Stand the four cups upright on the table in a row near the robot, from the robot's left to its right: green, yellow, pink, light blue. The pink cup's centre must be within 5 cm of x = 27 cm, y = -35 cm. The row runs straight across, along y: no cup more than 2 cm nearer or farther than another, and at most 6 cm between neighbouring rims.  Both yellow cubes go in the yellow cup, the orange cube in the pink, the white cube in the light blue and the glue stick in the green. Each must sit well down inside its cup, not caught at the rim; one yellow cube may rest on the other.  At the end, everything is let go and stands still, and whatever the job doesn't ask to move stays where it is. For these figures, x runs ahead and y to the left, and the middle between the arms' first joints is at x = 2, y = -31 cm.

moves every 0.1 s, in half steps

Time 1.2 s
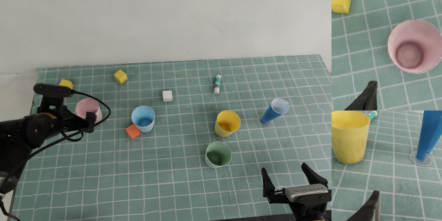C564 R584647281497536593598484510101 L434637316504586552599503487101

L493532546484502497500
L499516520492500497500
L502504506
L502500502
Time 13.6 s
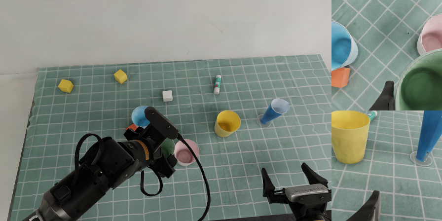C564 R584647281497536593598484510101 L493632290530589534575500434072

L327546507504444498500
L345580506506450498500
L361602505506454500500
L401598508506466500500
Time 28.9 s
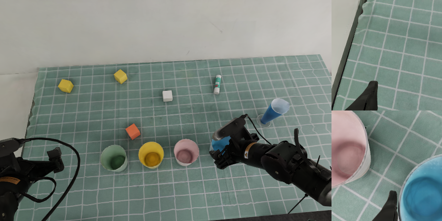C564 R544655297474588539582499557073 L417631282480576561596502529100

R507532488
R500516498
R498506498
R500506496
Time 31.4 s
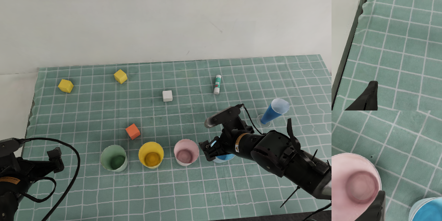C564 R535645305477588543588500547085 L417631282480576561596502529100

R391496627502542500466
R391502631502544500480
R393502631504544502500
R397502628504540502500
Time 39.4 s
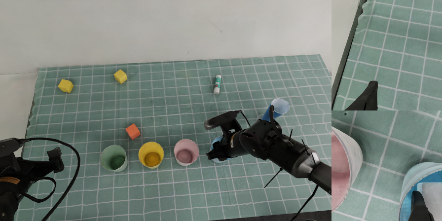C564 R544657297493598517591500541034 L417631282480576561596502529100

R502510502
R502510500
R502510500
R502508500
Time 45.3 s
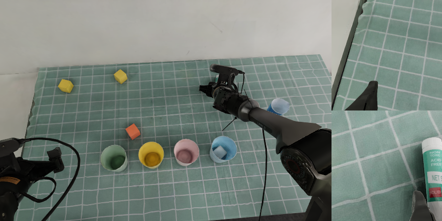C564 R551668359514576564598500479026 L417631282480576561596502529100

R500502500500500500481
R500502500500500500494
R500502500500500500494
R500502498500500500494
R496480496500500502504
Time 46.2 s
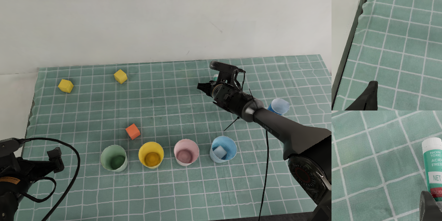C564 R545660354508579561597508477019 L417631282480576561596502529100

R371428389477500545500
R366440379469500550500
R364444375464500554500
R364444373458500553500
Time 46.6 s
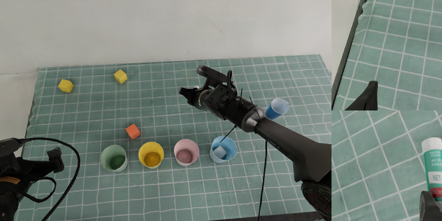C564 R524652337487587547592529472019 L417631282480576561596502529100

R364442373454500555500
R362440373448498553500
R362438371445498550500
R362436367443498546500
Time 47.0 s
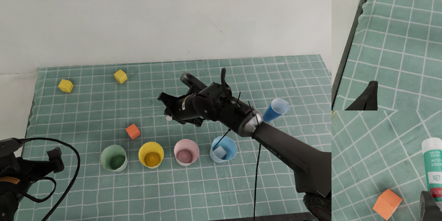C564 R502643319462589524580545461019 L417631282480576561596502529100

R365440365441498542500
R365448365440498534500
R367450365440498530500
R372452369448498523500
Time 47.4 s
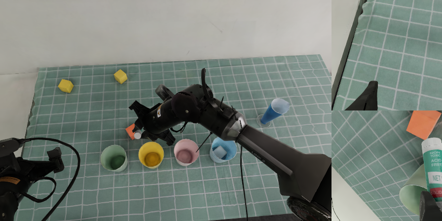C564 R480635300445583499570546446019 L417631282480576561596502529100

R378452372453498519500
R408476400465498512500
R437500426475496508500
R469508456486496503500
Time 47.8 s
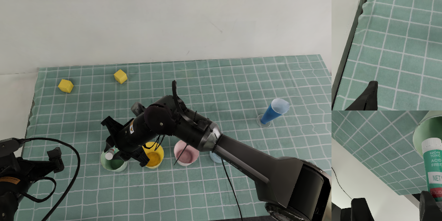C564 R466633286440578485568541439019 L417631282480576561596502529100

R485502477492498501500
R491494485
R493490487
R495490490
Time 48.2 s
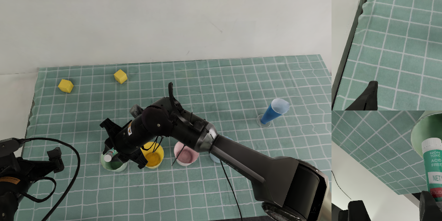C564 R465634285440578484568539438019 L417631282480576561596502529100

R495492490
R495492490
R497496490
R499496492
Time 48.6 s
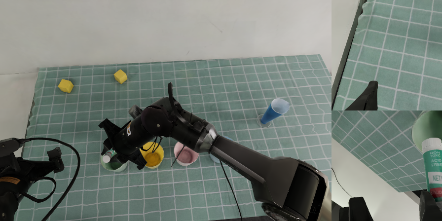C564 R464633284439578483568540438019 L417631282480576561596502529100

R498498496
hold
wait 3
R498528506496500494500
R495556512495500486500
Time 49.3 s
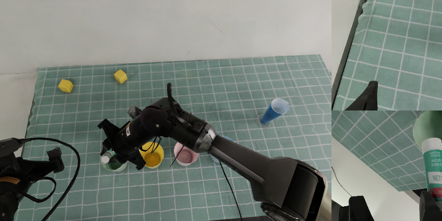C564 R464634284440578482568539438019 L417631282480576561596502529100

R491586515493500482500
R493604518491502479500
R497590516495500484500
R499570514499500488500
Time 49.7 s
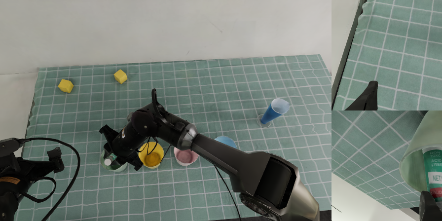C564 R462648285447582478571529436019 L417631282480576561596502529100

R501538512
R501516512
R501506512
R501504512
R501504512
R501504512
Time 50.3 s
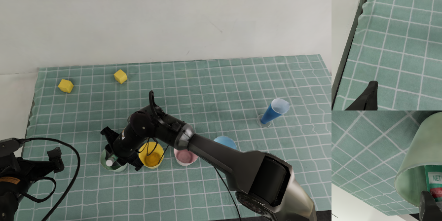C564 R462651286449583478572527436019 L417631282480576561596502529100

R501504510
R502504506
R500502504
hold
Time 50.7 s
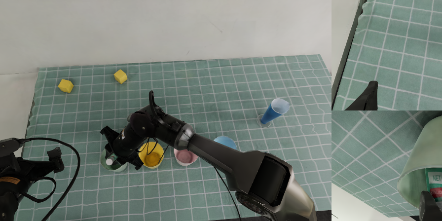C564 R462651286449583479572528437019 L417631282480576561596502529100

hold
hold
hold
hold
R502500500500500500514 L492506526498504500460
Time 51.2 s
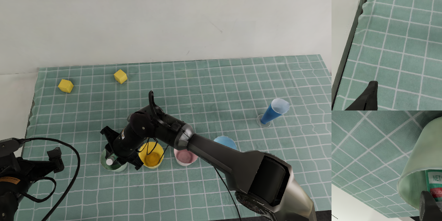C564 R462652286449583479572528437021 L417631282480576561596502529093

R502500500498500500510 L487510551496508502460
R512474501502500500505 L477516599492518501472
R524448502504500500500 L469524632488524499492
R574430507516498499500 L464528654486532499500
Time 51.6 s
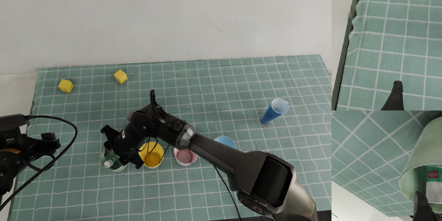C564 R464648287448583481572530438029 L414635299487581557598503518059

R619422512526498498500 L462532658482538499500
R657444514536498494500 L462530658482540501500
R673468519545498493500 L464532654478542501500
R679486520553498487540 L468534644476540498500
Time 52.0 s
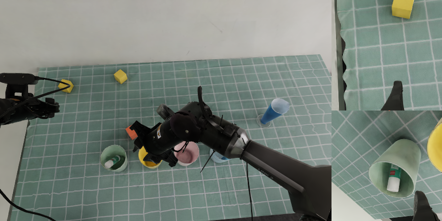C564 R488639288452587496574538445036 L407640327498587550600504496059

R679492520557496484540 L471534634476538498500
R679492520558496478540 L474534619480532497500
R681490522558496472538 L479536607482526497500
R683490520556496466525 L489542579486518497500
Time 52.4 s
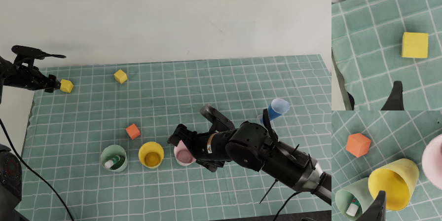C564 R518636291463590523581544460096 L402646349506591541598503479059

R685490520557494462509 L496548556490514497500
R685490518551494455500 L502536524492508499500
R685490518547494451500 L506518506494506500500
R687490516539496448500 L504504498
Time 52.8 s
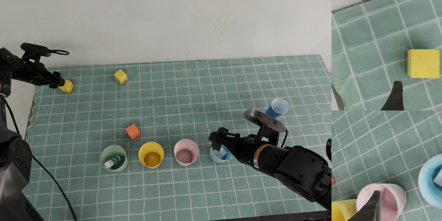C564 R547633294482586548590534474100 L401651355509592538597501475059

R692494513534496446500 L502498496
R690494509526496446500 L502500494
R688494506520496447500 L502504494
R670494503513494455500 L502504494
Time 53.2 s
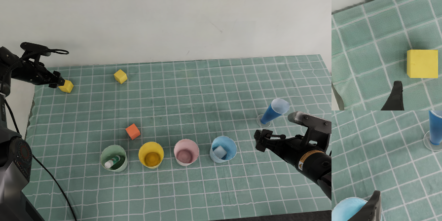C564 R579631297506580560597510477100 L401651355509592538597501475059

R650494504510492463500 L500502496
R604494503508492476500
R574496503507492484500
R538498502505494492500
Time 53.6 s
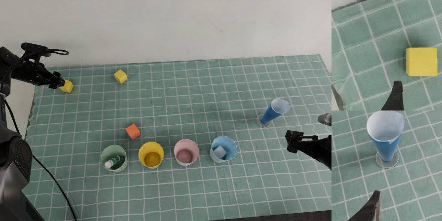C564 R598630297515576563598497480100 L401651354509592537597501474059

R516500501502496496500
hold
hold
hold
L503520510
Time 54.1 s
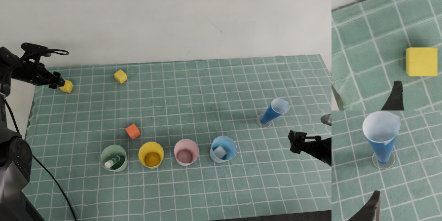C564 R599630297515576563598496481100 L402651354509593537597500474059

L507538520502500498500
L510560531
L510572537
L510564533
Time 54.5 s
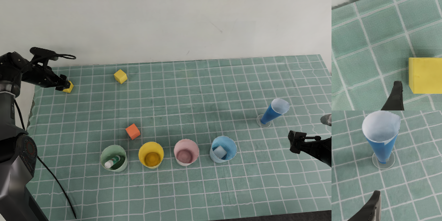C564 R599630297515576563598497481100 L402661358509593536596501474059

L508548527
L505522516
L503504512
L503496510
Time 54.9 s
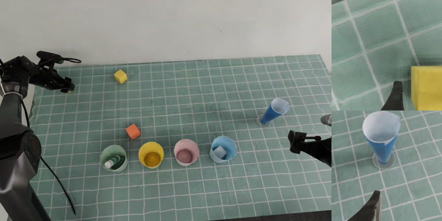C564 R599630297515576563598497481100 L403666359509593535596500474059

L503494508
L501494508
L503494508
L502496506
L502496504
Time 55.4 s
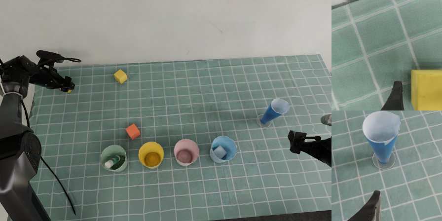C564 R599630297515576563598497481100 L403666360510592537597500474059

hold
hold
hold
L500498500500500500466
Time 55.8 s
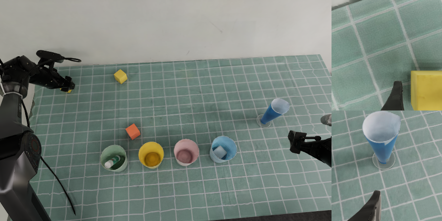C564 R599630297515576563598497481100 L403666360510592537597500474052

L500500500500500500466
L500500500500500500480
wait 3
L502478496
L505458492
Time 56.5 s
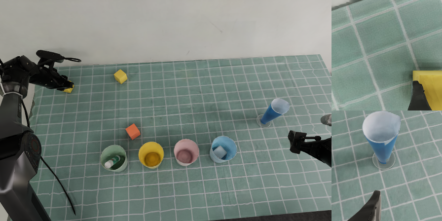C564 R599630297515576563598497481100 L403665360510592537597500474028

L536440466498502502500
L566428440496504502500
L600438414494506502500
L615454401492506501500
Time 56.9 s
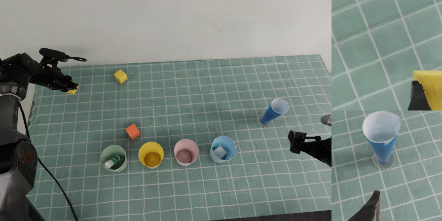C564 R599630297515576563598497481100 L416655351512593535596499471028

L619466396492506501500
L619470394494506502500
L619468394494508504500
L619468394494508504500
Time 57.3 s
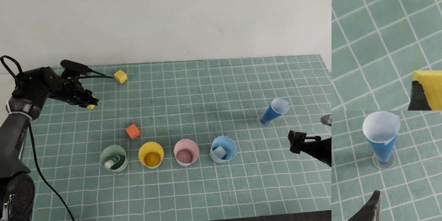C564 R599630297515576563598497481100 L437649333513595530594498465028

L617468393494508506500
L617470391494506506500
L618470389492506505500
L616472387490506505500
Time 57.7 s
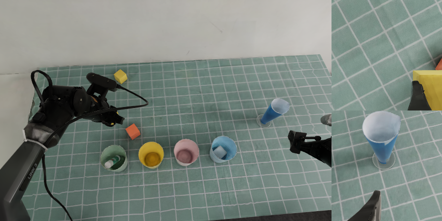C564 R599630297515576563598497481100 L459643317514595527591498459028

L614472385490506505500
L614472385491504507500
L607476391491502507500
L601478396493502508500
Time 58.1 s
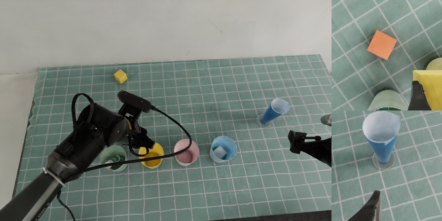C564 R599630297515576563598497481100 L481639299513597522589498454028

L569498422496500506500
L543512451
L513512479
L498508494
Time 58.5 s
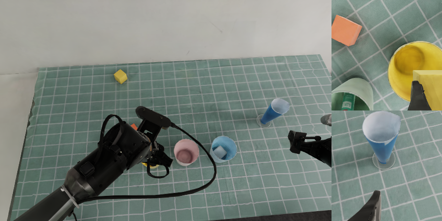C564 R599630297515576563598497481100 L489640290512597520589498454028

L494502502
L492500503
L492500503
L492500503
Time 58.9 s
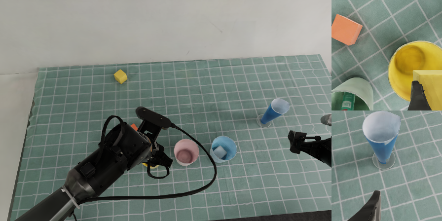C564 R599630297515576563598497481100 L489640290511597520589499454028

L494500504
L496498502
hold
hold
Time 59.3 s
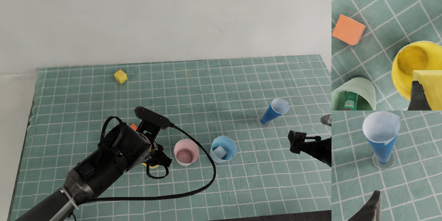C564 R599630297515576563598497481100 L488640290511597521589500455028

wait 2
L502528504
L501556508
L503584512
L505598516
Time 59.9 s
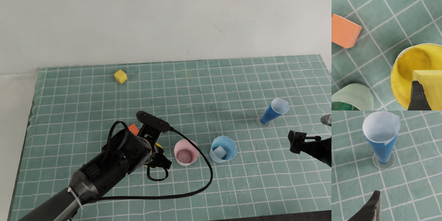C564 R599630297515576563598497481100 L489648291511597521589500454028

L505588516
L503570514
L501540510
L499522508
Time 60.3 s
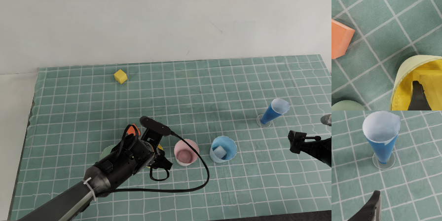C564 R599630297515576563598497481100 L489657292512597522589500454028

L498512506
L496510504
L496512502
L496512502
L498510502
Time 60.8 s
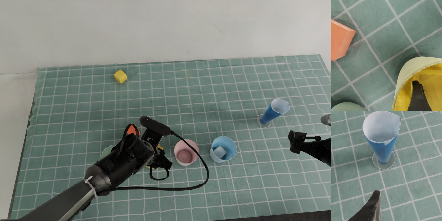C564 R599630297515576563598497481100 L489658292511597521589500454028

L498506502
L500502500
hold
hold
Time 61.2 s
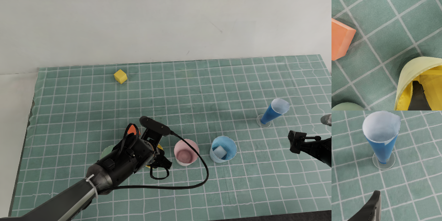C564 R599630297515576563598497481100 L489659292511597521589500455028

L500500500500500500511
L500500500500500500511
L500498500500500500507
hold
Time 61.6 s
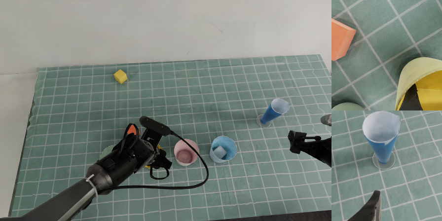C564 R599630297515576563598497481100 L489659292511597521589500455038

hold
hold
L500472496
L499444492
L492418495
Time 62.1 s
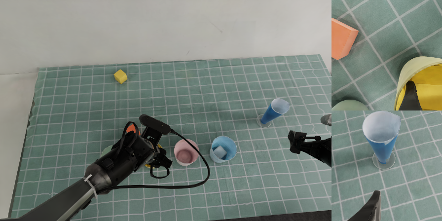C564 R599630297515576563598497481100 L489655293510597521589500455038

L486402503502502498500
L463422542506506494520
L443446578509510491520
L426474613513514487510
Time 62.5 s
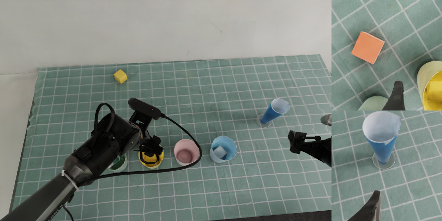C564 R599630297515576563598497481100 L482644301513596524588500453057

L423492631515518485500
L427504641519522485500
L428506646521522483500
L428504648525522484500
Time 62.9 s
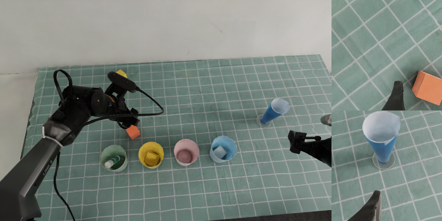C564 R599630297515576563598497481100 L468646324523593530584497445058

L426502649527522484500
L426502647527522488500
L426500647525520490500
L433502636521518491500
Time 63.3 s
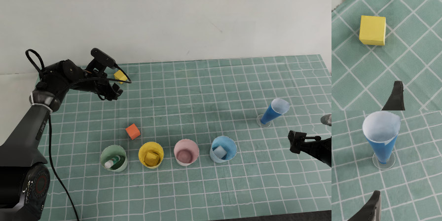C564 R599630297515576563598497481100 L454648350531586539578500437058

L442504622517516491500
L472516584509512493500
L498526554504508494500
L512518525500506496500
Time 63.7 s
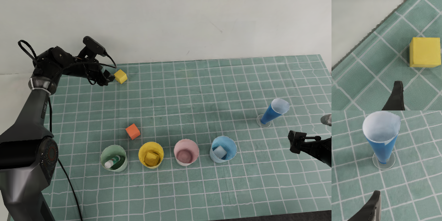C564 R599630297515576563598497481100 L446653364535584542575502434058

L517506509500506496500
L518494501
L516488499
L516488499
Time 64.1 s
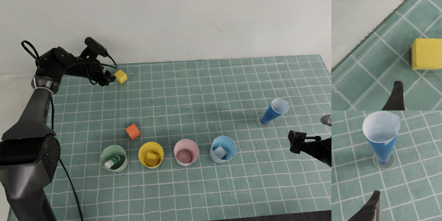C564 R599630297515576563598497481100 L447654365535584541575502433058

L516488499
L514492499
L508494499
L504496498
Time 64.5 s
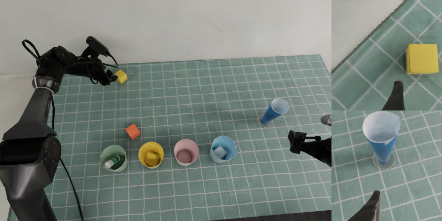C564 R599630297515576563598497481100 L448653365537583541574501432058

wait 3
L509516509
L519532519
L530556532
L533574542
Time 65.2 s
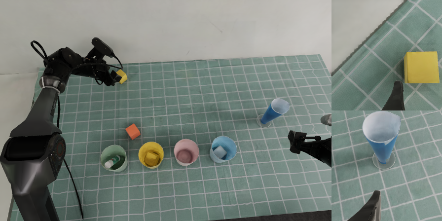C564 R599630297515576563598497481100 L452658368538583540572501431058

L526566536
L518550529
L507524518
L499510514
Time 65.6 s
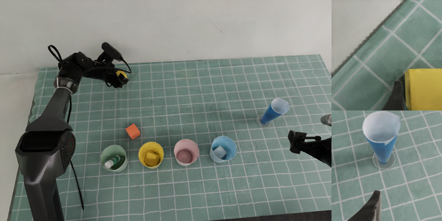C564 R599630297515576563598497481100 L456665371538584540572500430058

L495504510
L495504508
L495506508
L495506508
